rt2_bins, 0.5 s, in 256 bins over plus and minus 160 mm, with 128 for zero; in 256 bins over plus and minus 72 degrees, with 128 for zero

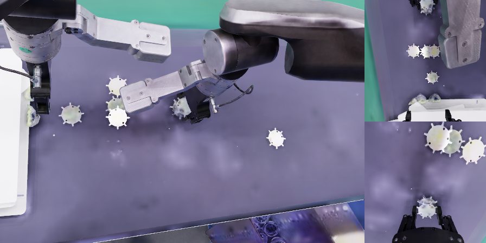R 350 -49 28, 0 -1 -100, 98 17 0, 40. L 378 203 121, 0 -1 -100, -100 8 0, 69. Camera 166 185 697, 21 -30 -93, -15 -95 28

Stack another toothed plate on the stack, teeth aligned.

0 128 129 123 128 128 128 134 128 128 128 128 128 128 0
